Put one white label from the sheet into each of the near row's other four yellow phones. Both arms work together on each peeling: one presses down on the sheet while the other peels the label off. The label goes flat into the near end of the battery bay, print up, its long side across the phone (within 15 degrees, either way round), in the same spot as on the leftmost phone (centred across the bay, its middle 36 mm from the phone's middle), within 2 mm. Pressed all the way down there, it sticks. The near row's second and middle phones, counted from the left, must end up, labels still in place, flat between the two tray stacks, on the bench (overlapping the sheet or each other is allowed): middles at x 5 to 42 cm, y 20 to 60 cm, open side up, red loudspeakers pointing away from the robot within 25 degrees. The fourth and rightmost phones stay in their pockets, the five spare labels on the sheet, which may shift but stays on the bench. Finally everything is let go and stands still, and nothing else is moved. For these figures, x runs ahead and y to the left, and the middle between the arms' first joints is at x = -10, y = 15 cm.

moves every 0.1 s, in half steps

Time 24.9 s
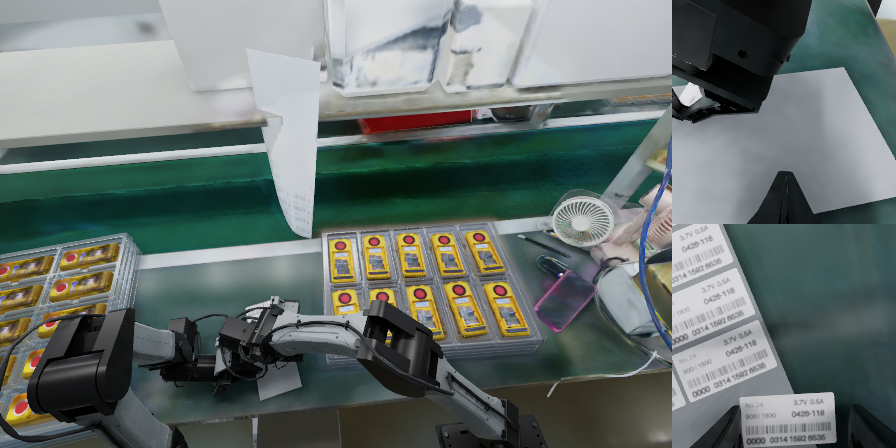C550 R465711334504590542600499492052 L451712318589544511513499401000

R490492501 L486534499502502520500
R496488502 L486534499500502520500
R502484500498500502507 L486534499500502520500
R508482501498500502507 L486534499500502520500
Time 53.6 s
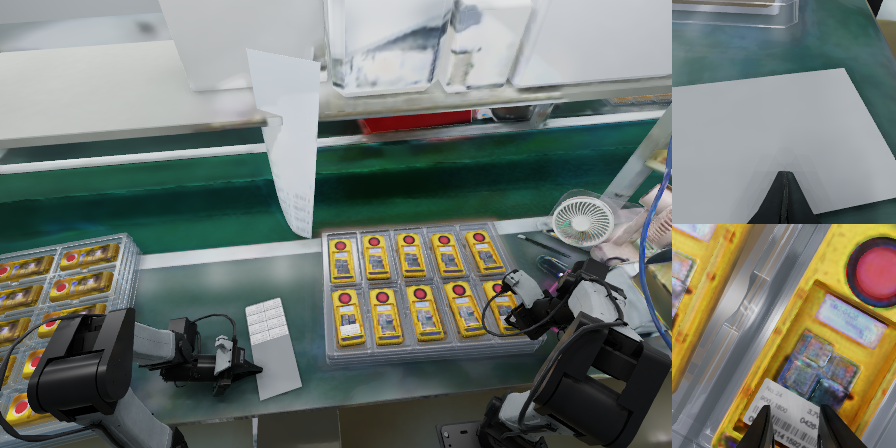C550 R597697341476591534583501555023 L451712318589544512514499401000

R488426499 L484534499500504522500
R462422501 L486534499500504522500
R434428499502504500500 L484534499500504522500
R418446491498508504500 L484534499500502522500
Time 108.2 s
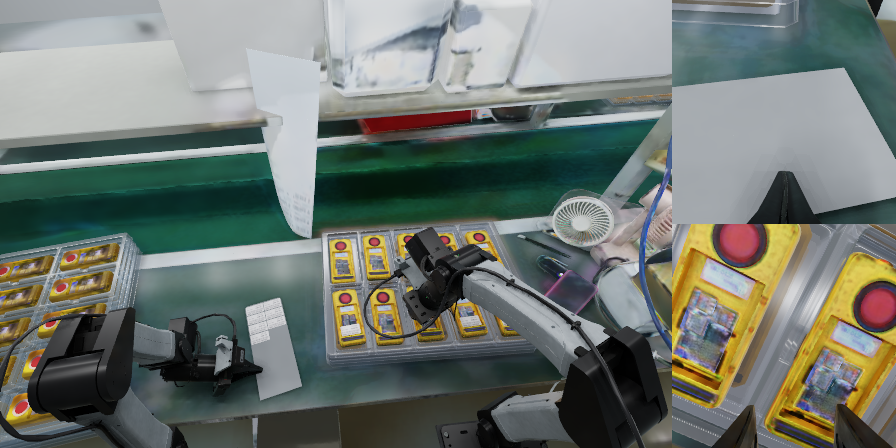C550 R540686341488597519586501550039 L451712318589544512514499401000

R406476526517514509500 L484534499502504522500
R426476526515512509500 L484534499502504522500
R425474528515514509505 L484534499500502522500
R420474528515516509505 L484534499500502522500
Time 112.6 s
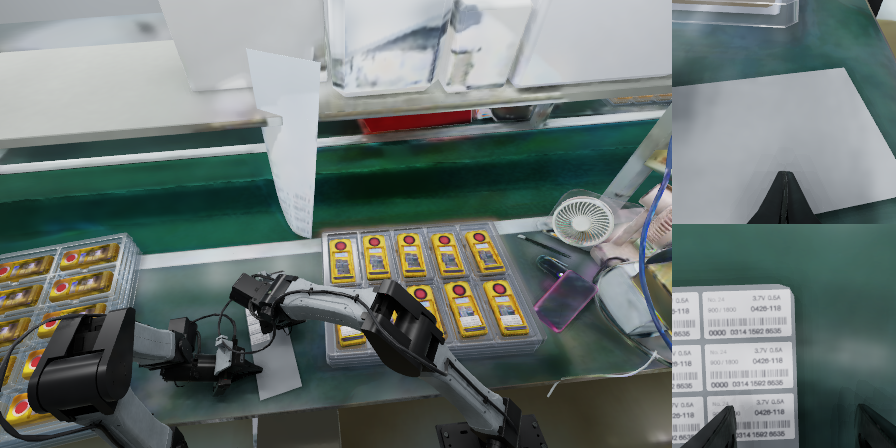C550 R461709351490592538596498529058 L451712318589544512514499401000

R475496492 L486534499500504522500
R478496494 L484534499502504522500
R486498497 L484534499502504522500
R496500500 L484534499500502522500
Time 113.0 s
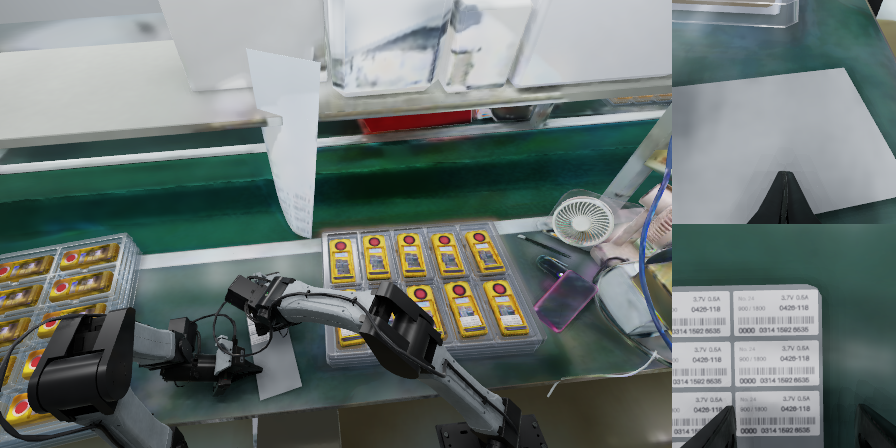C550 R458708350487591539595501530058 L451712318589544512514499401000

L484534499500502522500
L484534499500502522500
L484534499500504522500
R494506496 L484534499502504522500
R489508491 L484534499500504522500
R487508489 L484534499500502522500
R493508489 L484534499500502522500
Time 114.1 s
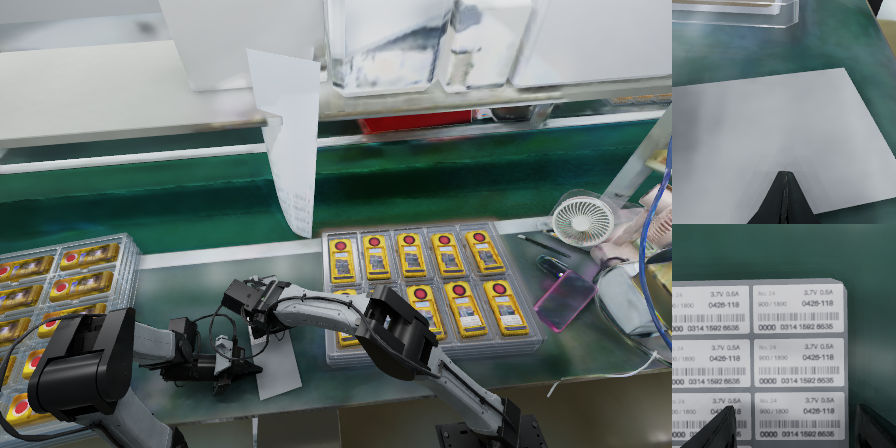C550 R455710349486591539595502530058 L451712318589544512514499401000

R506524498 L484534499500502522500
R508522499 L484534499500502522500
R510520497 L484534499502504522500
R512516497498500494500 L484534499500504522500
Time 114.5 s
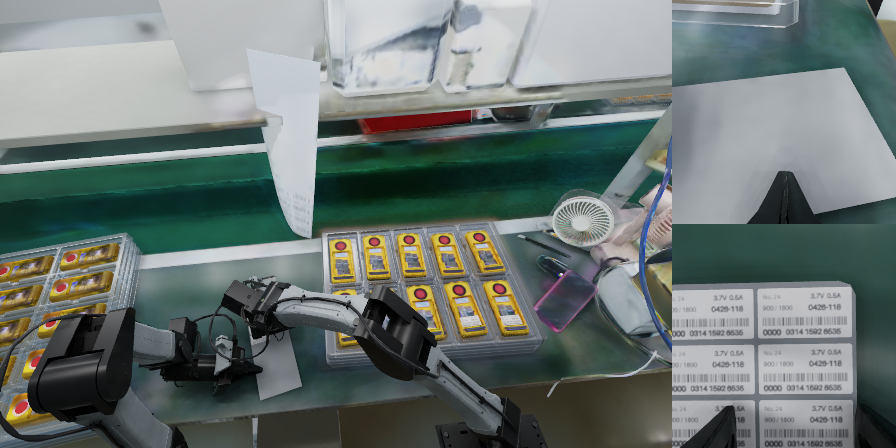C550 R454711349485591539595502530058 L451712318589544512514499401000

R512516497498500494500 L484534499500504522500
R512514495498500494500 L484534499500502522500
R512514495498500494500 L484534499500502522500
R512514495498500494500 L484534499500502522500
R512514495498500494500 L484534499500504522500
R512514495498500494500 L484534499502504522500
R512512497 L484534499502504522500
R514512497498500494494 L484534499500502522500
R516512497498500494494 L484534499500502522500
R518512497498500494490 L484534499500502522500
R518512497498500494492 L484534499500504522500
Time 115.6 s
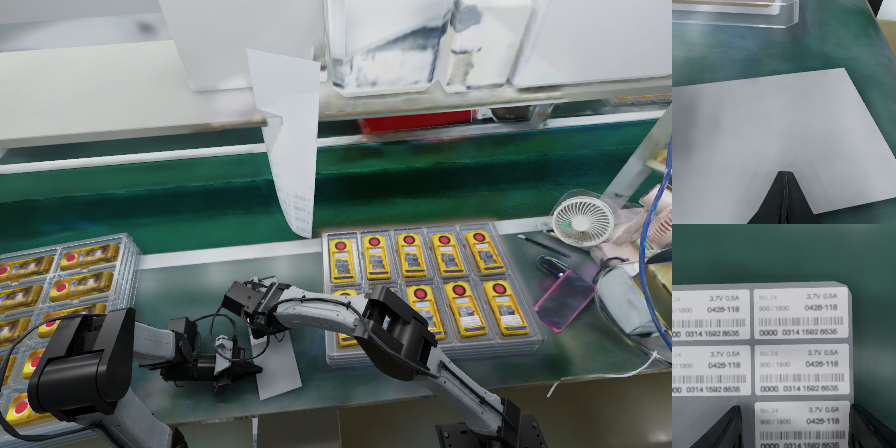C550 R455711349486590540595502530050 L451712318589544512514499401000

R516512497496500496488 L484534499502504522500
R512512497496498496490 L484534499500504522500
R510512495494498498494 L484534499500502522500
R508512495494498498500 L484534499500502522500
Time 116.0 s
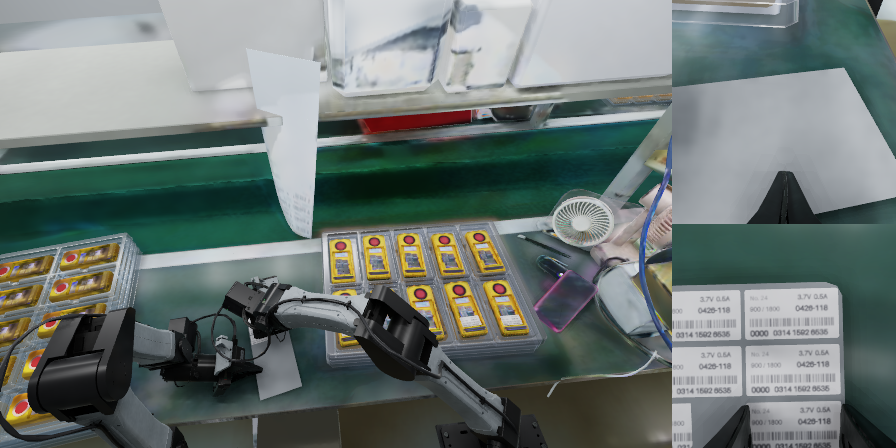C550 R456711349487590541596501530043 L451712318589544512514499401000

R508512495494498498500 L484534499500502522500
R508512495494498498500 L484534499502504522500
R508512495494498498506 L484534499502504522500
R508512495494498498500 L484534499500502522500
R508512495494498498500 L484534499500502522500
R508512495494498498500 L484534499500502522500
R508512495494498498500 L484534499502504522500
R508512495494498498500 L484534499502504522500
R508512495494498498500 L484534499500504522500
R508512495494498498500 L484534499500502522500
R508512495494498498500 L484534499500502522500
R508512495494498498500 L484534499500502522500
R504506496494498498500 L484534499502504522500
R502502500494498498500 L484534499500504522500
R502498500494498498500 L484534499500504522500
R502494500494498498500 L484534499500502522500
R502490500494498498500 L484534499500502522500
R502486500494498498500 L484534499500502522500
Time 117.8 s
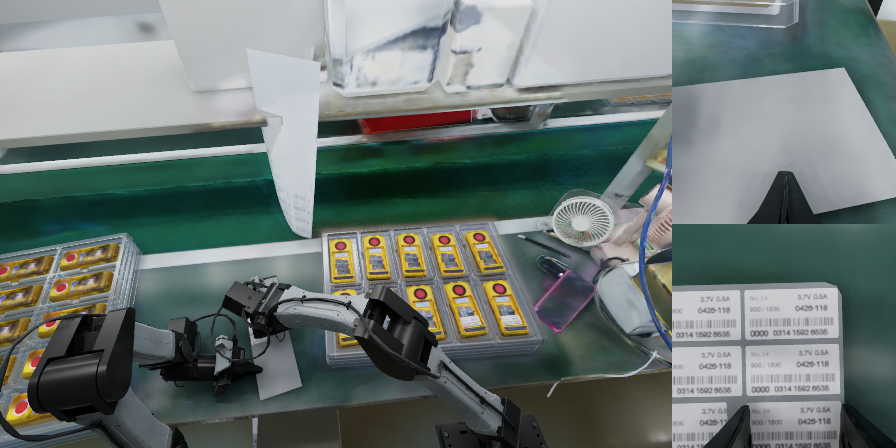C550 R456711349487590541596500530043 L451712318589544512514499401000

R502484500494498498500 L484534499500504522500
R502480500 L484534499500504522500
R502480500 L484534499500504522500
R502480500 L484534499500502522500
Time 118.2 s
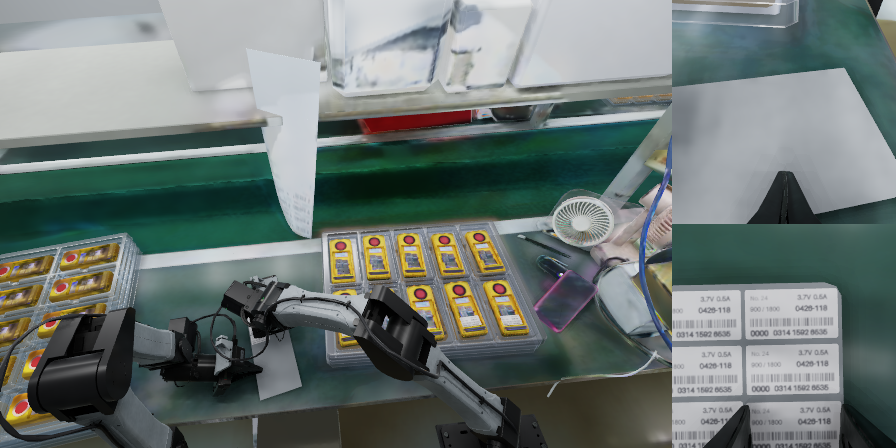C550 R456711349488591540596499530043 L451712318589544512514499401000

R500482500 L484534499500502522500
R500484500 L484534499500502522500
R500486500 L484534499500504522500
R496490504 L484534499502504522500
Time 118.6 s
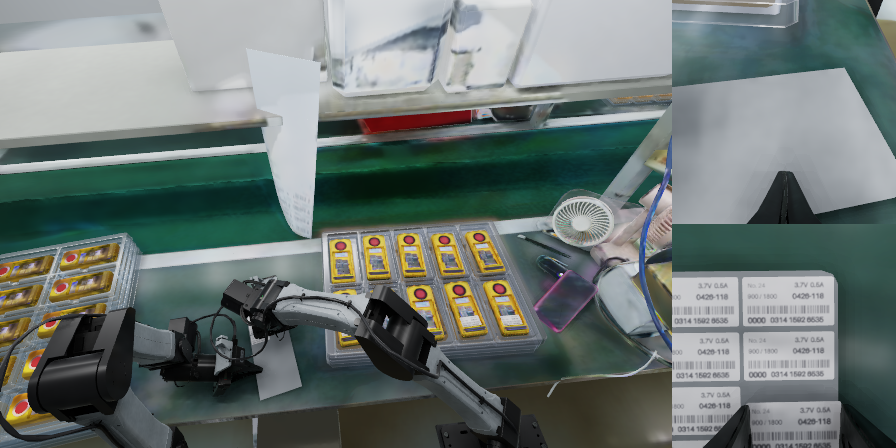C550 R457710348490592537595498531043 L451712318589544512514499401000

R492488505 L484534499500504522500
R489488507504500506500 L484534499500502522500
R491490507504500506500 L484534499500502522500
R494494505 L484534499500502522500
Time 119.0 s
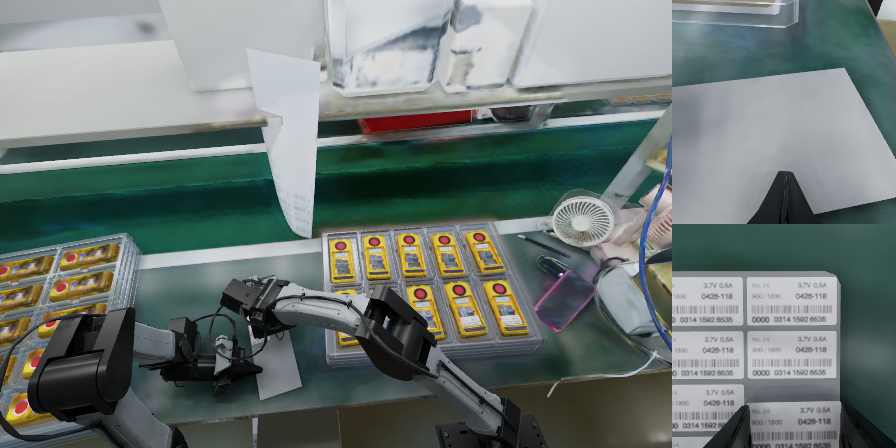C550 R456710348489592537595499531043 L451712318589544512514499401000

R494494504 L484534499502504522500
R496494504 L484534499500504522500
R500496502 L484534499500504522500
L484534499500502522500
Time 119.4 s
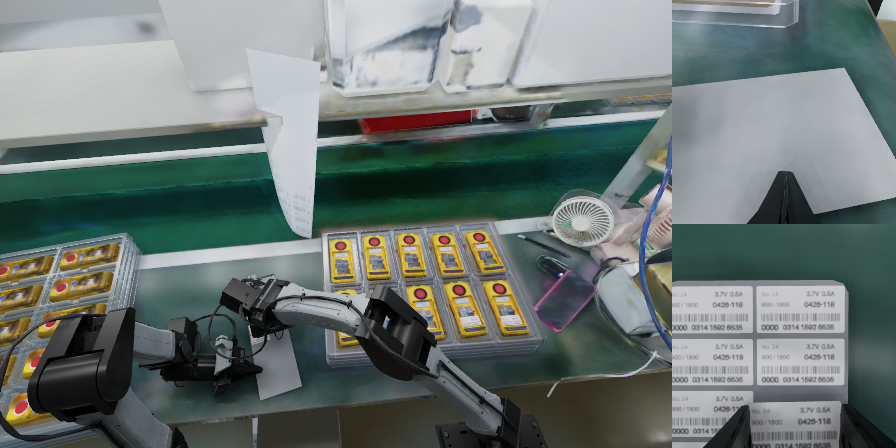C550 R455709348487592538595500531043 L451712318589544512514499401000

R504496500 L484534499500502522500
R502494500 L484534499500502522500
R500492500 L484534499502504522500
R500492502 L484534499502504522500
R500492502 L484534499500502522500
R500492500 L484534499500502522500
R500492500 L484534499500502520500
R500492500 L486534499502504520500
R500492500 L484534499502504522500
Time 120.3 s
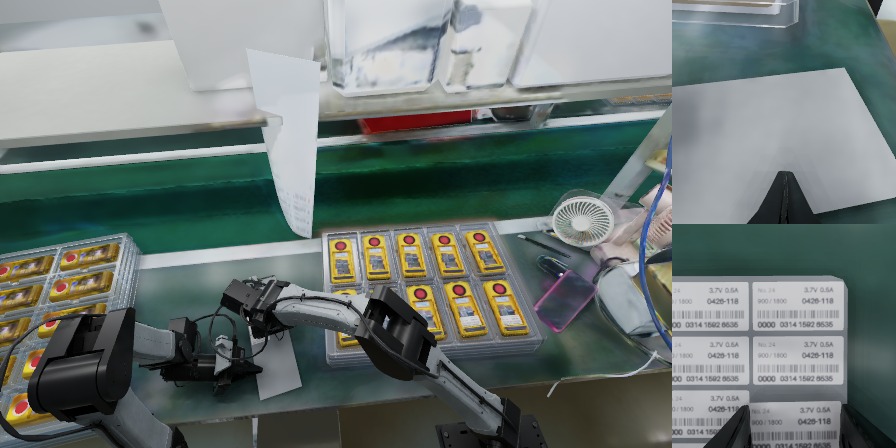C550 R455710348487592538595500531043 L451712318589544512514499401000

R500492500 L484534499500502522500
R500494500 L484534499500502522500
L484534499500502522500
L484534499500504522500
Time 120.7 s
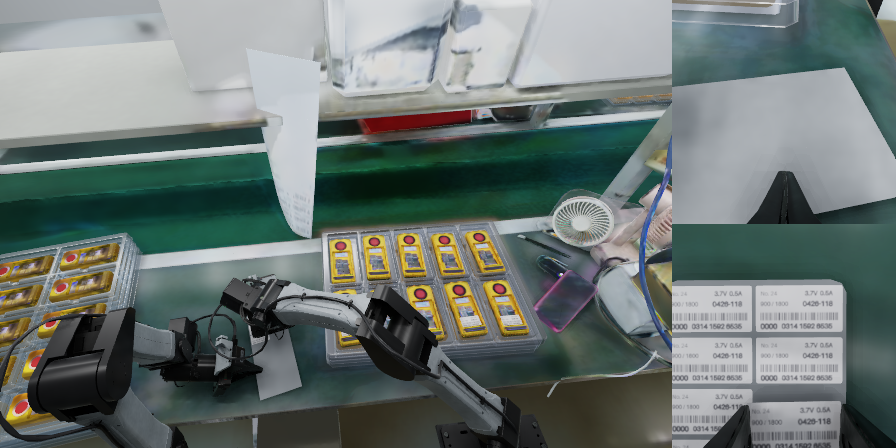C550 R455709348487592538595501531043 L451712318589544512514499401000

L484534499502504522500
L484534499500504522500
R506494502 L486534499500502522500
R510488503 L484534499500502522500
R514476505 L484534499500504522500
R520468506 L486534499502504522500
R523456508504500498500 L484534499500504522500
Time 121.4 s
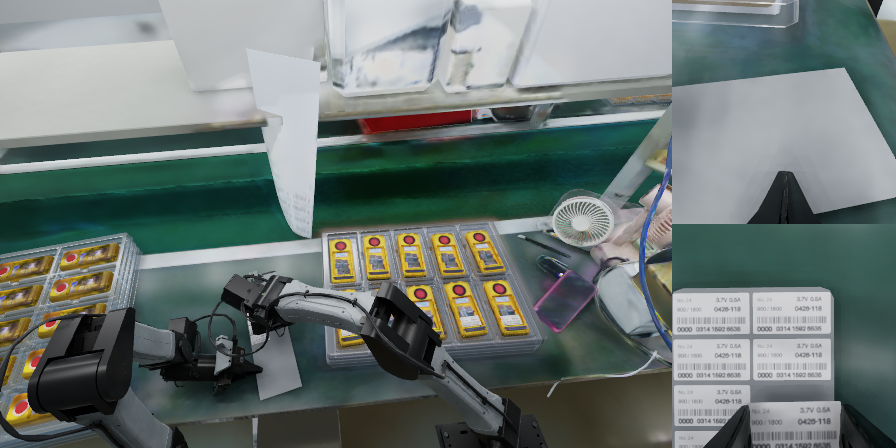C550 R456706349486591539595501531043 L451712318589544512514499401000

R526446506508500499500 L484534499500502522500
R544436502512500499500 L484534499500502522500
R562426499516500501500 L484534499500504522500
R589424497512500501500 L486534499502504522500
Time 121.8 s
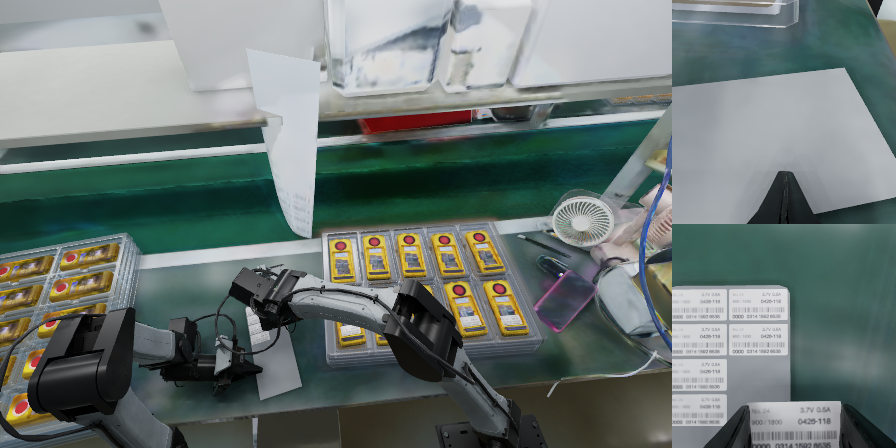C550 R465695347486590542595500531043 L451712318589544512514499401000

R598418502510500503500 L486534499500504520500
R594434506510502503500 L484534499500502522500
R584454505508502501500 L484534499500502522500
R576474498 L484534499500502522500
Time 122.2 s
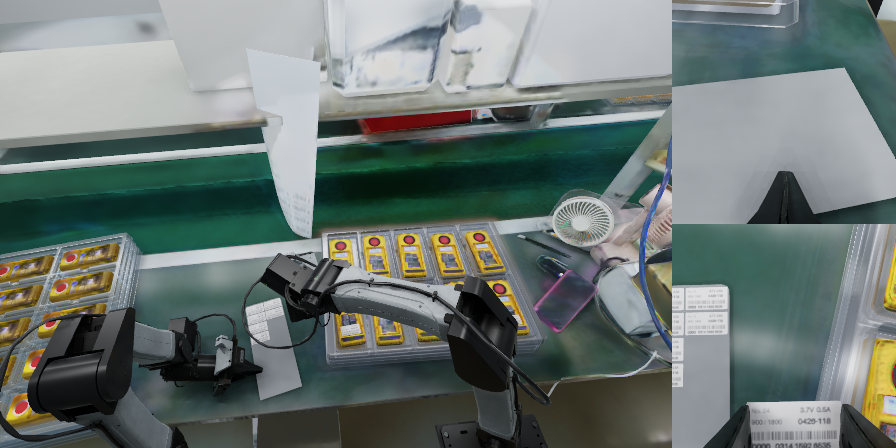C550 R481682347485588545595501530043 L451712318589544512514499401000

R546492500 L484534499502504522500
R550500500502502498500 L486534499502504522500
R558504501504506500500 L486534499500504522500
R579508494504508498500 L484534499500502522500
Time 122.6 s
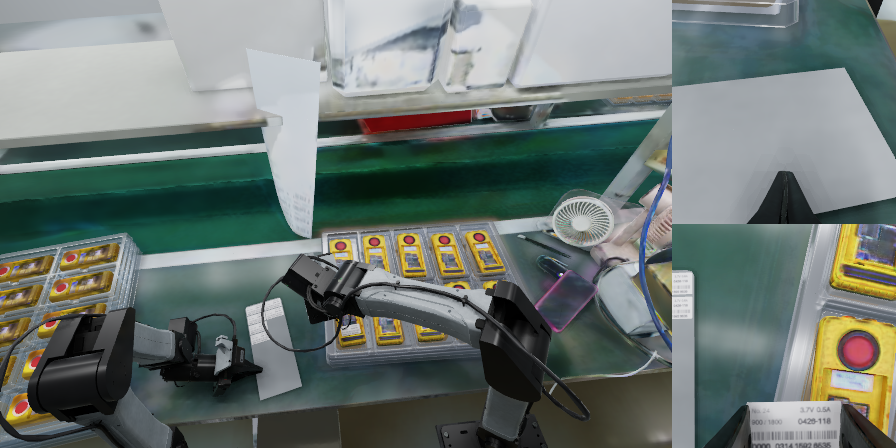C550 R492682345487588545596500528043 L451712318589544512514499401000

R554500500504506500500 L484534499500502522500
R550496504506506502500 L486534499502504522500
R556504505508508503500 L486534499502504522500
R578512498506510498500 L484534499502504520500
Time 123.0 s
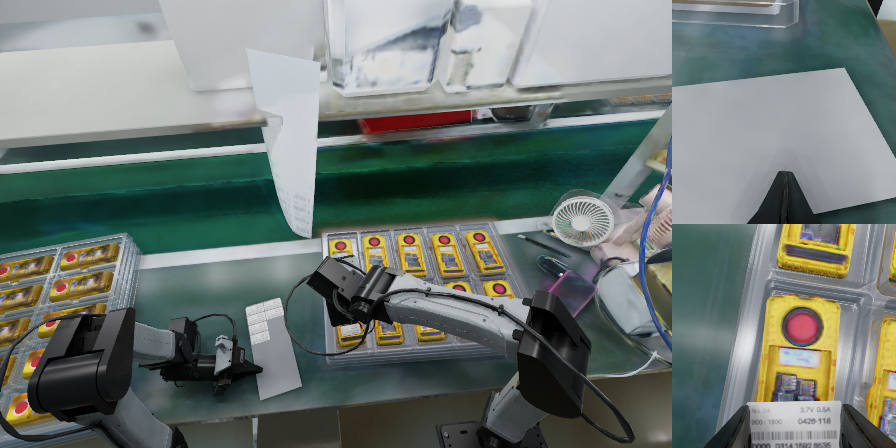C550 R503681343488588547597500524043 L451712318589544512514499401000

R556506503506506498500 L484534499500504522500
R552500506506506500500 L486534499500504522500
R556504505506506500500 L484534499500502522500
R576510500506508498500 L484534499500502522500
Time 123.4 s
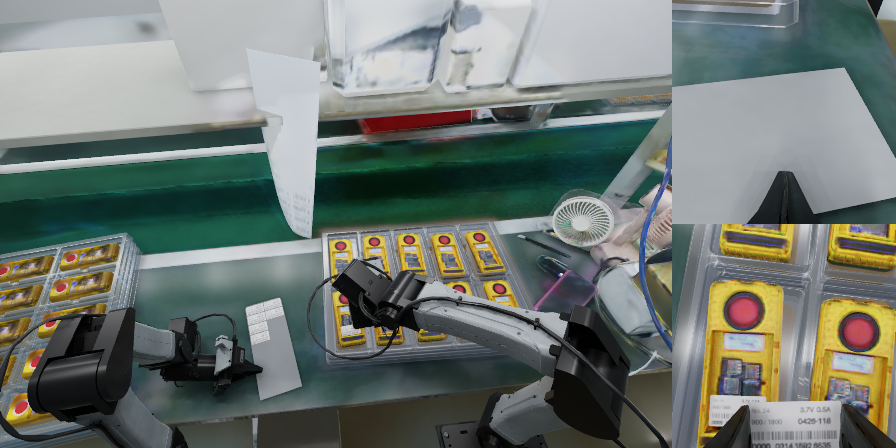C550 R513681342489587549598500521043 L451712318589544512514499401000

R554506502504506498500 L484534499500502522500
R552504502506506500500 L484534499500504522500
R558508501504506498500 L484534499500504522500
R581514496504508496500 L486534499500504522500
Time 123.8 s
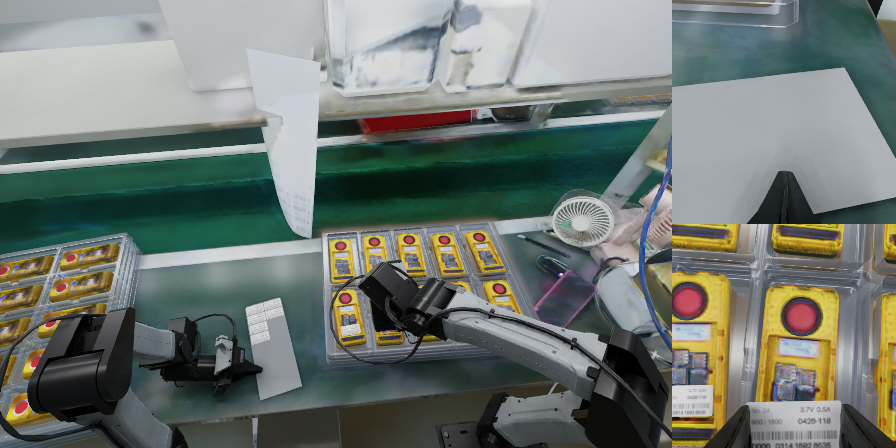C550 R526682341492585551599501515043 L451712318589544512514499401000

R556508501502506496500 L484534499500502522500
R554508498502504496500 L484534499500502520500
R560512497500504496500 L486534499500504520500
R577518490498506496500 L484534499500504522500
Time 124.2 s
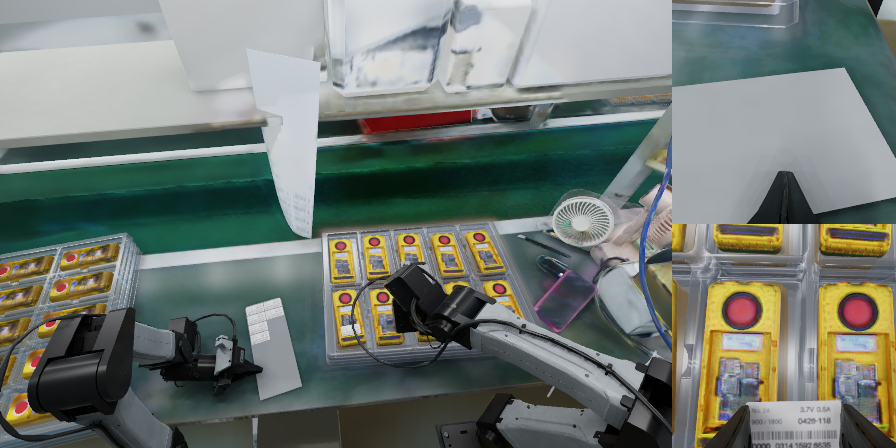C550 R537681340495584554600500510043 L451712318589544512514499401000

R557512495 L484534499500502522500
R541524493492500497500 L486534499500502522500
R531538494486498495500 L484534499500502522500
R531544492482498495500 L484534499500504522500
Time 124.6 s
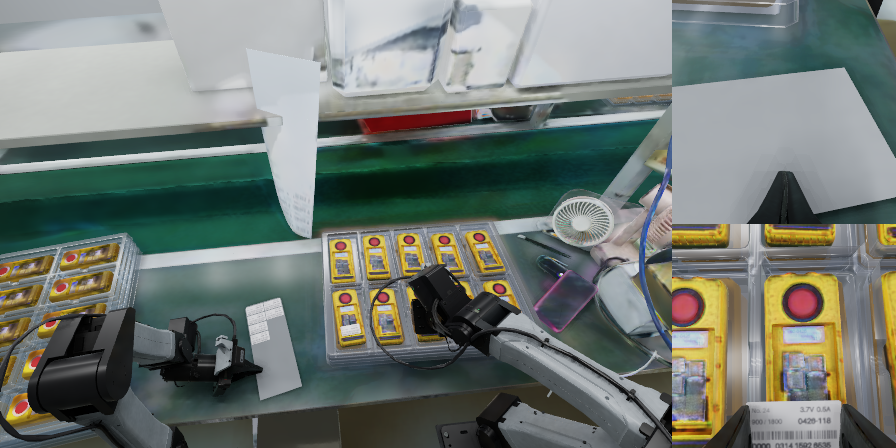C550 R547683340498584554600499505043 L451712318589544512514499401000

R516532495486496499500 L484534499502504522500
R502530496486494501500 L484534499500504522500
R496532498484494501500 L484534499500502522500
R494534500484494501500 L484534499500502522500
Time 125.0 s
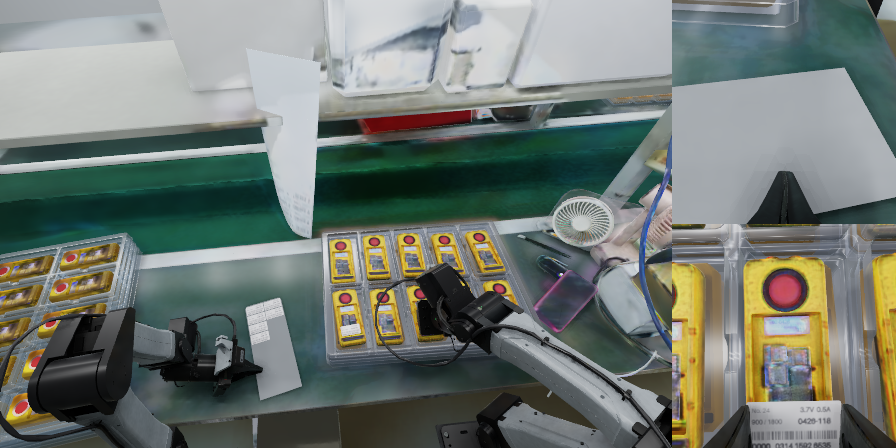C550 R549686340498587549600499505043 L451712318589544512514499401000

R494532500486496499500 L486534499500504522500
R492530499488496499500 L484534499502504522500
R492530501488496501500 L484534499502504522500
R492530503488496501500 L484534499500502522500
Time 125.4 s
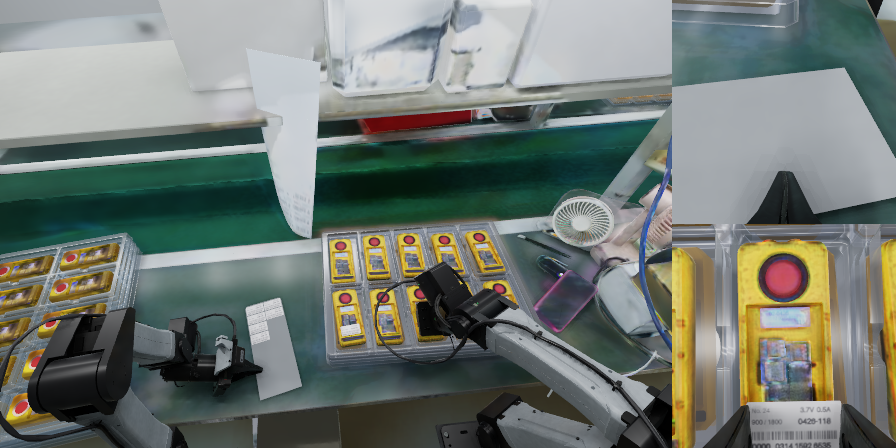C550 R549689339499589545600499506043 L451712318589544512514499401000

R492530505488496501500 L484534499500502522500
R490528505490496501500 L484534499500502522500
R490522503492496501500 L484534499502504522500
R490518503494498502500 L486534499502504522500
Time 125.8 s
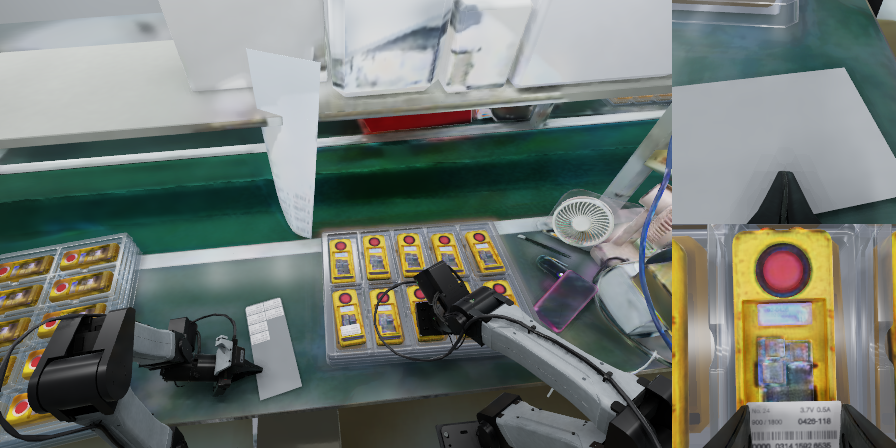C550 R549691339499590543600498506043 L451712318589544512514499401000

R490514503494498502500 L484534499500504522500
R490516503 L484534499500502522500
R490514503 L484534499500502522500
R492512503 L486534499500504522500
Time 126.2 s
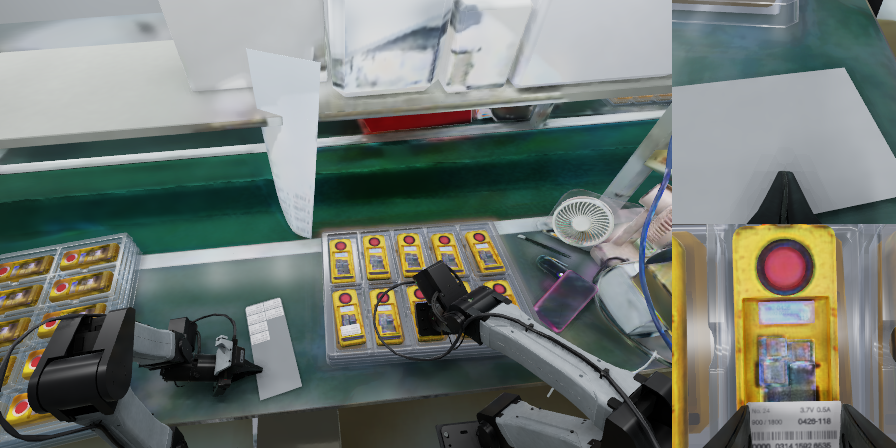C550 R549692339499591542600498506043 L451712318589544512514499401000

R492510503 L484534499500504522500
R494504504 L484534499502504522500
R496502504 L484534499500502522500
L486534499500502522500
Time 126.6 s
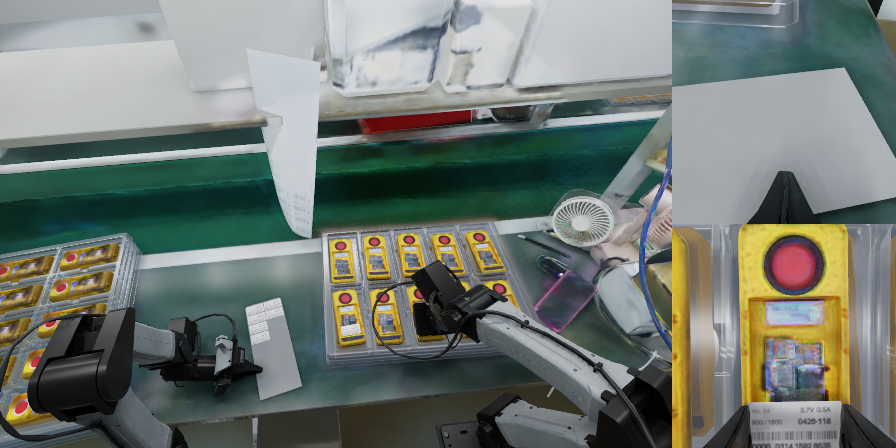C550 R548693340498592540600499507043 L451712318589544512514499401000

L484534499500502522500
L484534499502504522500
L484534499502504522500
R502502498 L486534499500504522500
R504506498 L486534499500504520500
R504512498 L484534499500502522500
R504516496 L486534499500504522500
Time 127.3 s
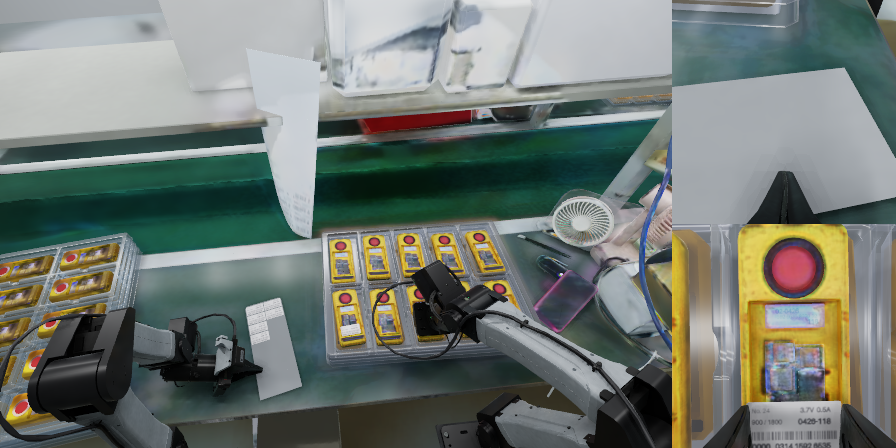C550 R548693340498591540600500507043 L451712318589544512514499401000

R502516496 L486534499500504522500
R502514496 L484534499502504522500
R500510498 L484534499500504522500
R500510498 L484534499500502522500
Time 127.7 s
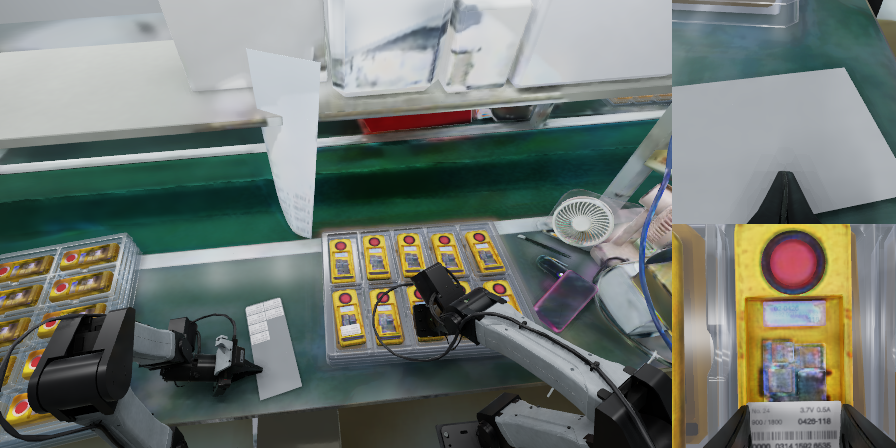C550 R548695340498591541600500507043 L451712318589544512514499401000

R502508498 L486534499500504522500
R502508496 L484534499500504522500
R502508494 L484534499502504522500
R502508494 L484534499500502522500
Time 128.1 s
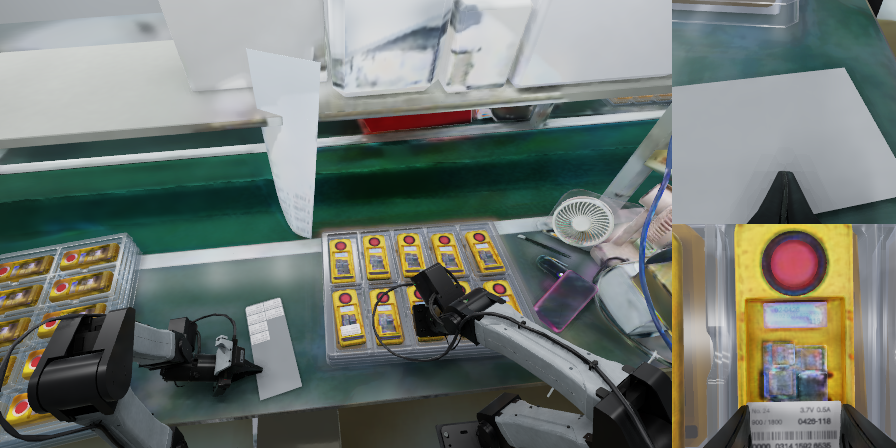C550 R548695340498591541600500507043 L451712318589544512514499401000

R502506496 L486534499500504520500
L486534499500504522500
L484534499500504522500
L484534499500502522500
R500500498500500500514 L486534499500502520500
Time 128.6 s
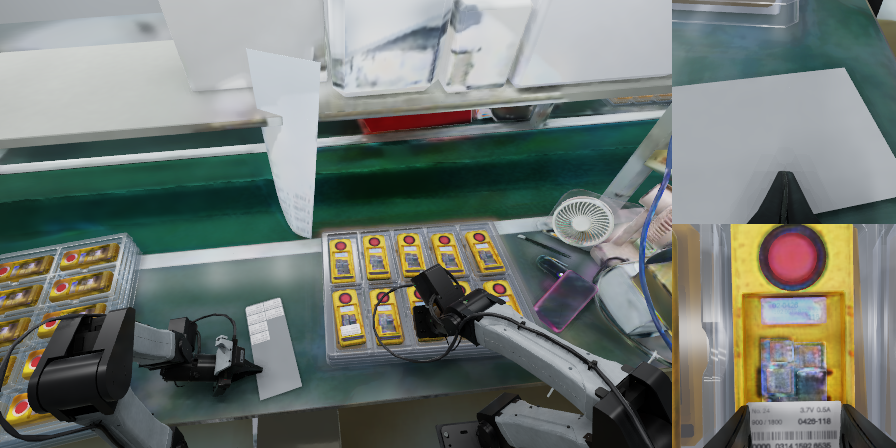C550 R549696340498592540600499507043 L451712318589544512514499401000

R500500500500500500511 L486534499500504522500
R500490500500496500506 L484534499502504522500
R500480500500494500500 L484534499502504522500
R500470500500484500500 L486534499500504522500
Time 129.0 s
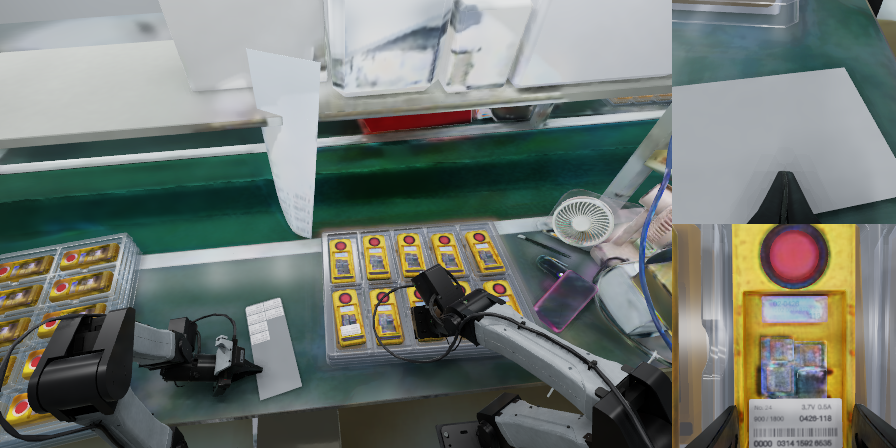C550 R549696339498592539600499509055 L451712318589544512514499401000

R500458502502474500500 L484534499500504522500
R496454502504464502500 L484534499500502520500
R492458497504458502500 L484534499500502522500
R490474495500454500485 L486534499500504522500
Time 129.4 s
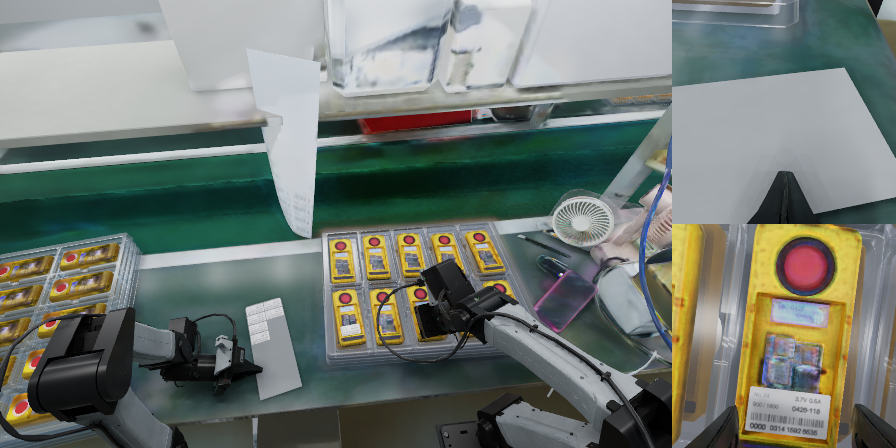C550 R549692339491592539597499523051 L451712318589544512514499401000

R488482495500454500485 L486534499500504522500
R488490497500454502475 L484534499502504522500
R488496499502452502482 L486534499500504522500
R490506499502454502491 L484534499500502522500
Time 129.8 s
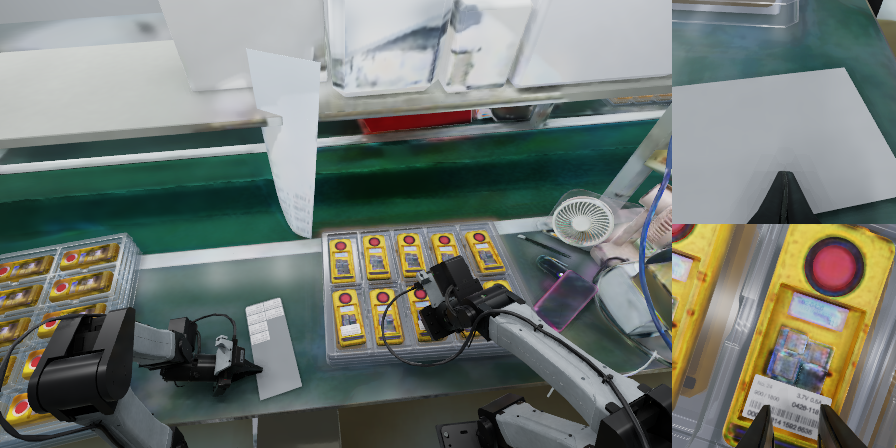C550 R549693339484592536591499542023 L451712318589544512514499401000

R488514497502458502500 L484534499500502522500
R488514497502468502500 L486534499500504522500
R488514497502478502500 L484534499502504522500
R490510501502488504500 L486534499502504520500
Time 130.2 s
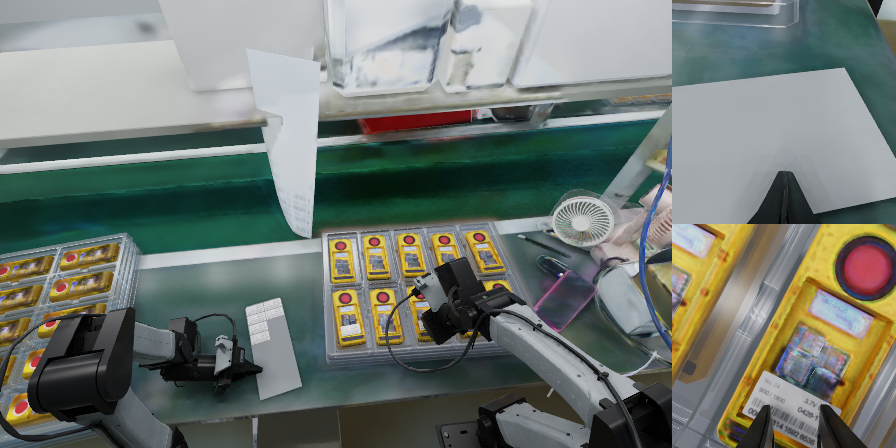C550 R549695338480592534584499554023 L451712318589544512514499401000

R492508501502494504500 L486534499500504520500
R494508502 L484534499500502522500
R494510504 L484534499500504522500
R494512502 L484534499500504522500
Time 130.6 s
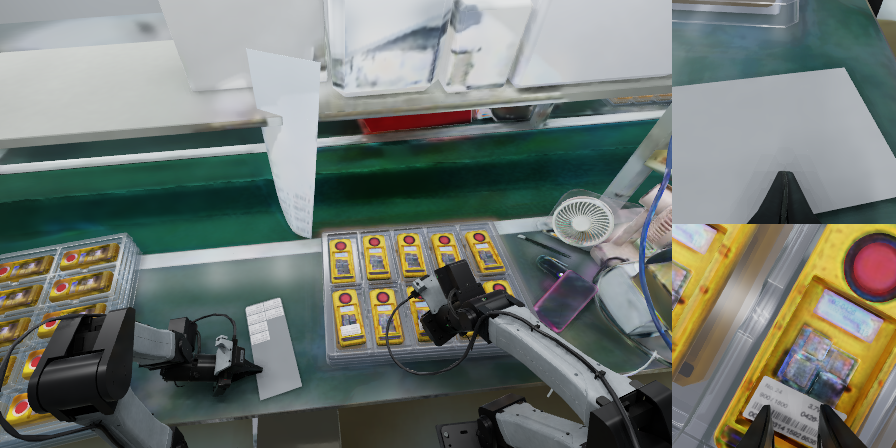C550 R548697338479592534583499556023 L451712318589544512514499401000

R494512502 L486534499500504522500
R496508502 L486534499500504522500
R496506500 L484534499500502522500
R496506498 L484534499500502522500
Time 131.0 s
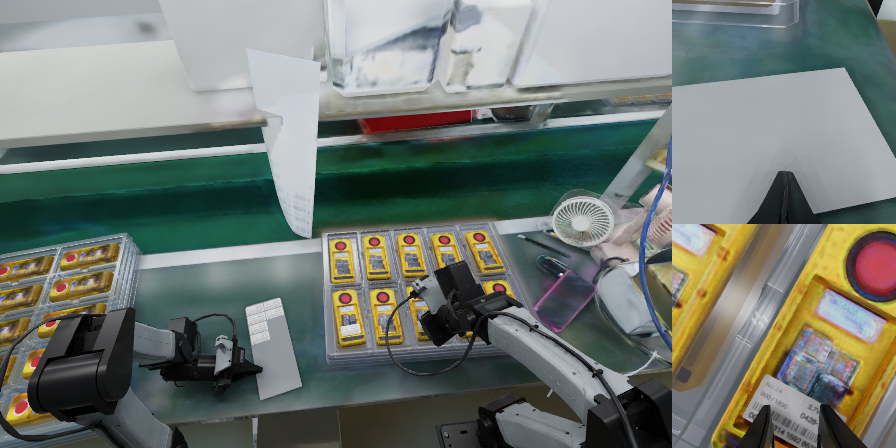C550 R548697339478591535583499556023 L451712318589544512514499401000

R496506498 L484534499500504522500
R498506498 L486534499502504522500
R498506498 L486534499500504522500
R498506496 L484534499500502522500
R498506496 L484534499500502522500
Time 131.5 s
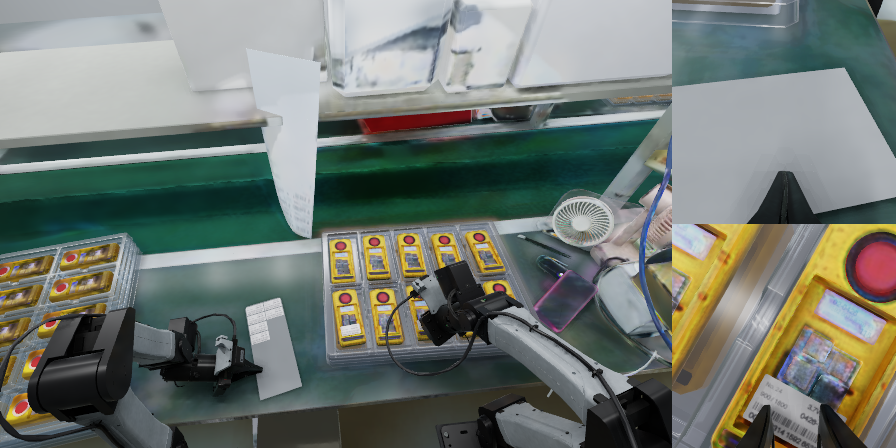C550 R548697339477591535583499556023 L451712318589544512514499401000

R498506496 L484534499502504522500
R498506496 L486534499502504522500
R500492496 L486534499500504522500
R500478498 L484534499500502522500
R500468502496508500500 L484534499500504522500
R500458504494516498500 L484534499502504522500
